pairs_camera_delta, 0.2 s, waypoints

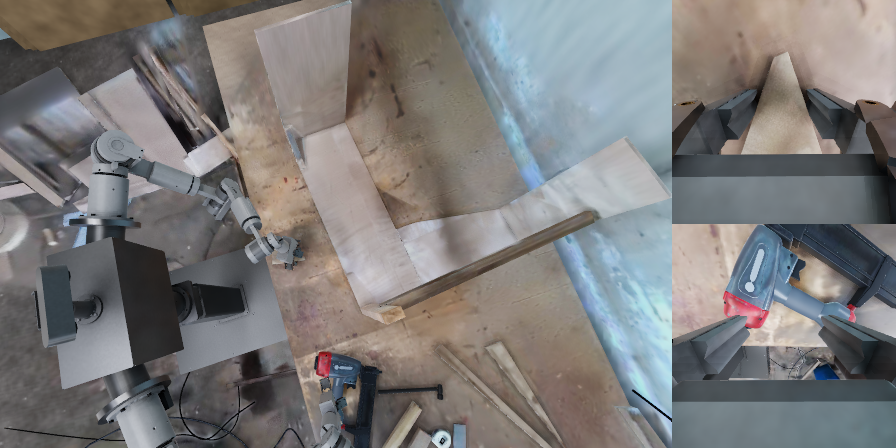R -18 603 1135, 0 20 98, 31 93 -19, 74. L -173 140 1396, 9 25 96, -24 95 -22, 53. Camera 1404, 0 -23 -97

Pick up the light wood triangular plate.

R: position x=+0 y=+0 z=+0 | L: rotation rx=+0.0 ry=-0.1 rz=+0.1 grip=-41
